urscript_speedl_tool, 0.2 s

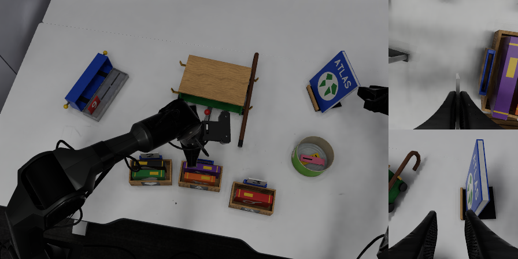R 410 726 400, -36 63 69, 93 26 24, 23. L 6 829 310, 14 98 15, 1 15 -99, 2. Camera 944, 0 92 38, 100 0 0

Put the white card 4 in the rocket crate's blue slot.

speedl(in_tool([0.000, 0.000, 0.000, 0.00, 0.00, 0.00]), a=5) # right
rq_move(197) # right
speedl(in_tool([0.031, 0.040, -0.008, 0.01, -0.02, 0.17]), a=5) # left
rq_move(255) # left
